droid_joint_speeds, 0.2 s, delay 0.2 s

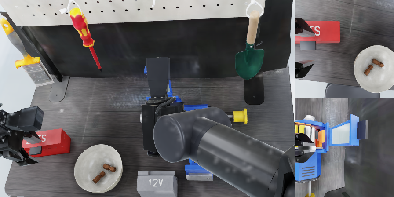R joints -54 -22 88 -72 -100 13 -49, 556 -63 117, 61 2 -79, 4 -100 0, 7. L joints -33 45 -58 -81 -10 32 -60, 450 294 78, 4 -18 -98, -98 -19 -1, 50. Camera 154 -200 856, 49 23 -84, 12 -97 -19

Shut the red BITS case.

[0.00, 0.00, 0.00, 0.00, 0.00, 0.00, 0.00, 1.00, 0.01, 0.16, 0.03, -0.35, 0.03, 0.20, -0.09, 0.53]
